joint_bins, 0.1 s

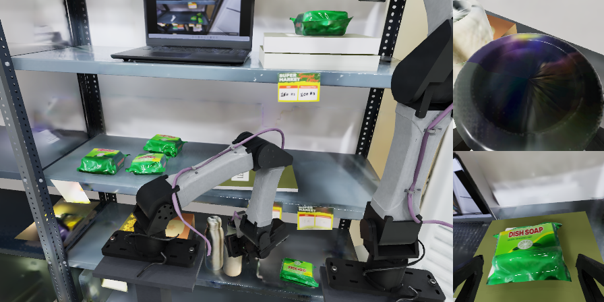R joints 13 89 139 -70 -3 13, 347 -136 551, 89 27 -36, 20 -95 -23, 89. L joints -45 169 69 25 -58 -72, 339 94 -207, 70 51 -51, 58 -82 -2, 58. Camera -458 0 498, 90 14 -42, 16 -99 2

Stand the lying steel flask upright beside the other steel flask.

128 128 128 128 128 128 255 128 130 130 128 128 128 50
